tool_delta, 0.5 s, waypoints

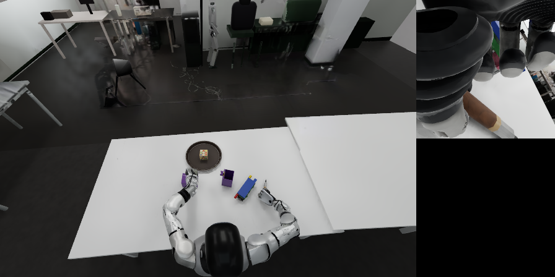R 340 1052 411, 29 70 65, 91 0 -41, 24, tips -7 -82 131, -8 -119 131, 4 -79 86, 19 -84 84, 33 -87 74. L -119 982 490, -25 97 0, 4 1 100, 80, tips -21 52 138, -22 149 129, -1 79 85, 14 83 83, 28 83 77. Camera 1062, -1 77 64, 100 2 0

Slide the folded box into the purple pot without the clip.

R507498476500500500504t500499500i500500500m500500500r500500500 L503502512499502499504t500500500i500499500
